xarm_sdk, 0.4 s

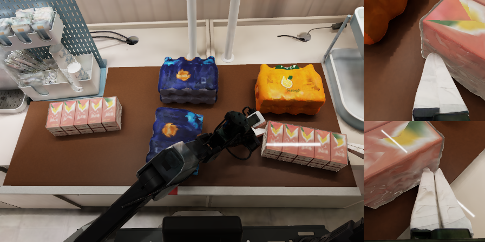R 315 -490 69, 63 62 -47, 69 -72 -1, 0. L 378 -228 66, 35 -81 -48, -92 -40 0, 0. Camera -23 3 908, 47 4 -88, -1 -100 -6
right.set_servo_cartesian([315.0, -490.1, 68.9, -179.3, -62.1, 43.4])
right.set_gripper_position(0)
left.set_servo_cartesian([378.4, -227.8, 65.8, 179.4, -61.4, -66.1])
left.set_gripper_position(0)

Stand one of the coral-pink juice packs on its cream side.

right.set_servo_cartesian([323.8, -461.2, 69.9, -171.2, -63.9, 39.8])
left.set_servo_cartesian([357.9, -243.8, 79.2, 180.1, -63.3, -73.3])
